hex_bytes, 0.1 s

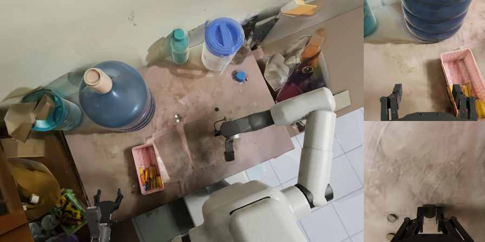R 194 1210 72, 0 100 0, -98 0 -18, 17. L -296 971 -177, -4 59 81, 100 1 4, 72. Camera 1226, -1 99 11, 100 1 0

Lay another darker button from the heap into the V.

8047F8809800800800F0D800800800800800800000
